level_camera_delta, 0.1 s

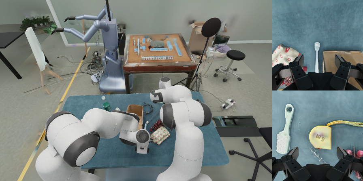R 229 996 756, 11 99 1, 10 0 -100, 85. L 24 1003 437, 3 94 34, -99 -1 12, 68. Camera 1086, -2 72 69, 100 3 0

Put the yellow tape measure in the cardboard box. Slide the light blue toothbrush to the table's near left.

R500500500500500500500 L501506502499499499500
